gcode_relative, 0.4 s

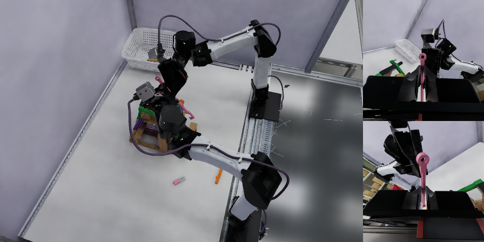R 341 28 343, 8 100 3, 78 -4 -62, 10. L 368 41 386, 50 -85 17, -76 -33 56, 9. Camera 126 621 1074, 16 -55 -82, -96 -28 -1

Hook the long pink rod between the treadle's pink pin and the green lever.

T1 G91 G1 X0.0 Y0.1 Z1.2 A0.0 B0.0 C0.0 S0.0
T2 G91 G1 X0.0 Y0.0 Z0.0 A0.0 B0.0 C0.0 S34.1
